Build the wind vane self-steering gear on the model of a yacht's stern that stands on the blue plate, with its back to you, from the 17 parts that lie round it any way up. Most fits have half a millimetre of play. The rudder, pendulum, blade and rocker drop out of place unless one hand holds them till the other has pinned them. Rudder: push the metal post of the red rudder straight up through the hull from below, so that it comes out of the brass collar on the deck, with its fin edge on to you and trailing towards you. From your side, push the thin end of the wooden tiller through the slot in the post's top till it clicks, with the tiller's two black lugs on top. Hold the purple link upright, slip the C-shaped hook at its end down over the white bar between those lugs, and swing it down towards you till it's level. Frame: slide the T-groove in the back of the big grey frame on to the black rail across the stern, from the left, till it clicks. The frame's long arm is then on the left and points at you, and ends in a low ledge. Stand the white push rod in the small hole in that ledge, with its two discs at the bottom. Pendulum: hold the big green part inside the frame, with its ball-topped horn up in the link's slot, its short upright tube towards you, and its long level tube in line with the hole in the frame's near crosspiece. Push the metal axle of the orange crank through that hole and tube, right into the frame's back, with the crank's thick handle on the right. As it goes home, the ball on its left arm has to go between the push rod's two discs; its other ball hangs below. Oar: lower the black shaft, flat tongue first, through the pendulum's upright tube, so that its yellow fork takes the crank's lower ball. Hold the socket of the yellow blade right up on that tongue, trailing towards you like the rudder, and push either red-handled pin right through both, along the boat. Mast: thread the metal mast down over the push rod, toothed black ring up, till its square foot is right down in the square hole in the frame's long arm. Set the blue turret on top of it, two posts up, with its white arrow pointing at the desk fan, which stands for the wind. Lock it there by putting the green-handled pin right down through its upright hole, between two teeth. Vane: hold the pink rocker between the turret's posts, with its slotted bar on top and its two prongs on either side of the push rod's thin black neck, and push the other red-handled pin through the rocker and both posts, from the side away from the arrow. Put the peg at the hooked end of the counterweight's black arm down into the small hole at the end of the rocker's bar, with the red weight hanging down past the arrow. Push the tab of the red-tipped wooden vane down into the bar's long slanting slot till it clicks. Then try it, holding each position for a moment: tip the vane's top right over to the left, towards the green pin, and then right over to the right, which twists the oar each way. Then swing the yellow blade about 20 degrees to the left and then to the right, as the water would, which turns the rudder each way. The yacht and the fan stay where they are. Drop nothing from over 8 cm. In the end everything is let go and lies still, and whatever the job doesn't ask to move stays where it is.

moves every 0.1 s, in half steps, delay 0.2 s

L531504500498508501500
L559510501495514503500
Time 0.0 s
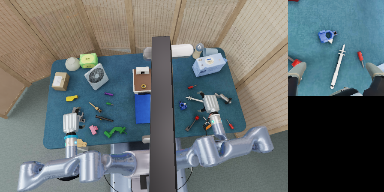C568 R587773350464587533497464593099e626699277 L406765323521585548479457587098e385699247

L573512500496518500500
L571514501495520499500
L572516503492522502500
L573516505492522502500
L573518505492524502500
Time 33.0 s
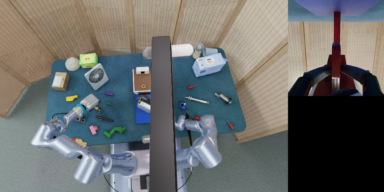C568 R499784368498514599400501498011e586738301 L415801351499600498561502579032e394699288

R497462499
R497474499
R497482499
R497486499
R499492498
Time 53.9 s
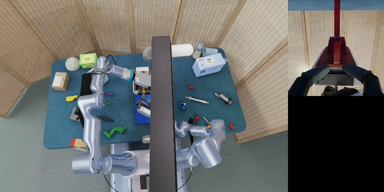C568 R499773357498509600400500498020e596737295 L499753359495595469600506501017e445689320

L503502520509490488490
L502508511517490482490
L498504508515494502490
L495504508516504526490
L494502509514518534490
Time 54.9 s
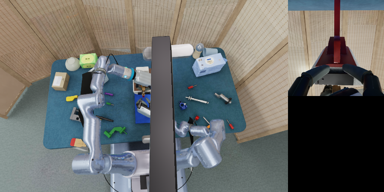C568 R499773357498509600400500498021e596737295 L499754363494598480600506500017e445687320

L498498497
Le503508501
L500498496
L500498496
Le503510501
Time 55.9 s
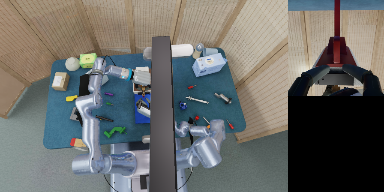C568 R499773357498509600400500498021e596737295 L499754363501597477600500503017e443689319

L505504501500500496490e503518501
L505504501
L504502502
L504502502
L504502502e500492500
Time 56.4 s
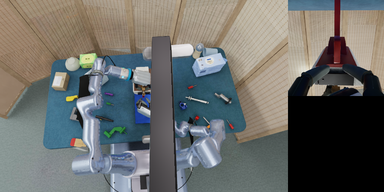C568 R499773357498509600400500498021e596737295 L499754363502597476600499503017e443692319

L504502502e498490501
L504502502e498488501
L504502502e497488499
L503502501e497488499
Le497488499
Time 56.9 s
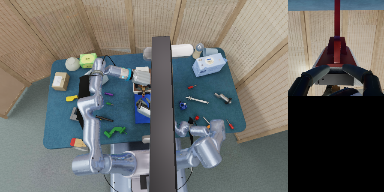C568 R499773357498509600400500498021e596737295 L499754363502597476600498503017e443693319

hold
hold
hold
hold
hold
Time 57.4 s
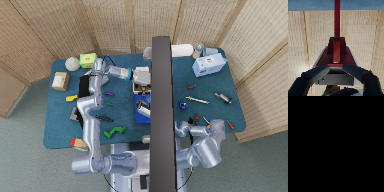C568 R499773357498509600400500498021e596737295 L499754363502597476600498503017e443693319

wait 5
L504500502
hold
Le500490500
Le500490500
Le498490501
Le498490501
Le498490501
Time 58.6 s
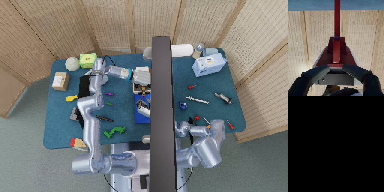C568 R499773357498509600400500498021e596737295 L499754363502597476600498503017e443693319

Le498490501
Le498490501
Le498490501
Le498488501
Le498488501
Le498488501
Le498488501
Le498488501
L503500501501500502514e500490500
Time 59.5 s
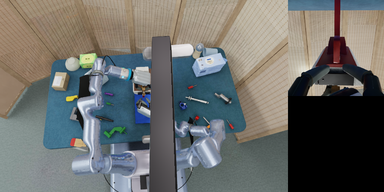C568 R499773357498509600400500498021e596737295 L499754363502597476600498503017e444693319

L503500501501500502512e500490500
L504500502500498500508
hold
hold
hold
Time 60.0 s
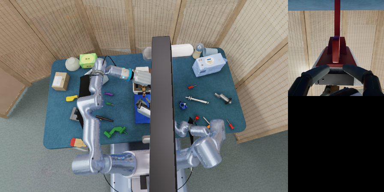C568 R499773357498509600400500498021e596737295 L500754363502597476600499503018e443692319

L496500498499500498500
L495502491499502498500
L495504491
L497502495498500501479
L496502498498500501479
L496500498498502501488e503506501
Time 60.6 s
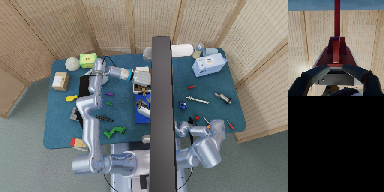C568 R499773357498509600400500498021e596737295 L500754362503597476600498502018e443691319

L498502497500502500488
L498502497500500500488e497494499
hold
hold
hold
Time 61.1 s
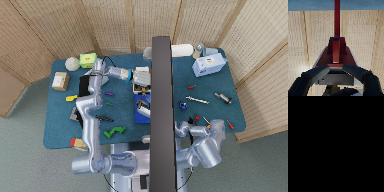C568 R499773357498509600400500498021e596737295 L499754362503597475600498503017e443691319

hold
hold
L498500501
L498500504
L499500503
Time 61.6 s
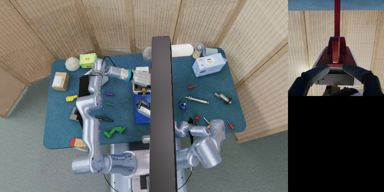C568 R499773357498509600400500498021e596737295 L499754362503597475600498503017e443691319

L499500503e497496499
L499498503e496490500
Le496490500
Le497490499
Le497490499
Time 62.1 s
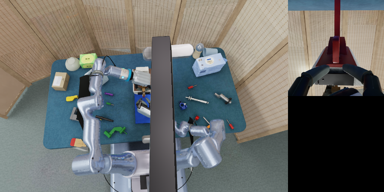C568 R499773357498509600400500498021e596737295 L499754362502597475600498502017e443693319

hold
hold
L501502509506494499490
L501504513511490498490
L501502513507490500490
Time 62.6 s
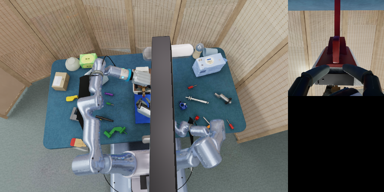C568 R499773357498509600400500498021e596737295 L499754362503597476600498502017e443692319

L500502519507494500490
L498502524510498501490
L498502524510496501490
L497502523508496502490
L497502523508496502490
